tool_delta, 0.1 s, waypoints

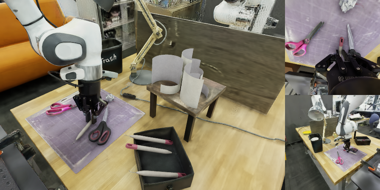R -197 466 461, -8 97 -22, 93 0 -36, 21. Camera 486, 0 61 79, 100 1 0

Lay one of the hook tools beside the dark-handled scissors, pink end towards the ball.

R499499498500500500501
